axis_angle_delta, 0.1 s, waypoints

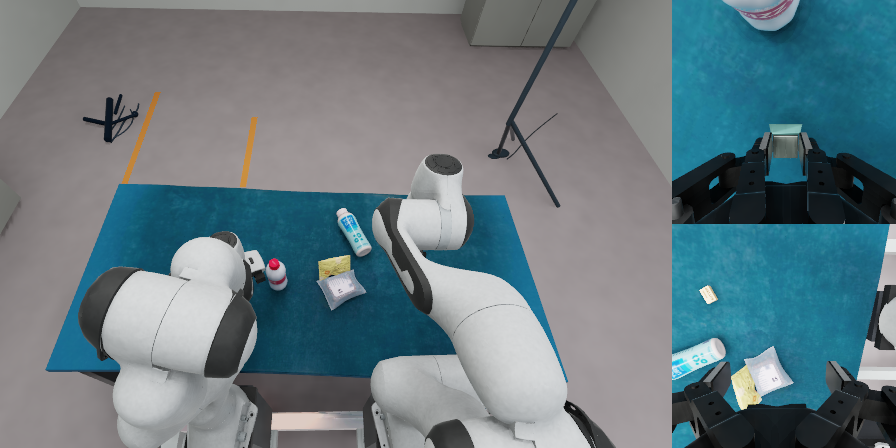R 330 -244 319, 0 1 -100, -100 -2 0, 85. L 307 234 78, 0 7 -100, -89 -46 -3, 24. Camera -146 -26 1154, 56 -3 -83, -2 -100 3

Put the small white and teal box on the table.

left position: 6.9 0.7 -2.5; rotation: -0.99 0.03 0.13 4.2; gripper: 0.0
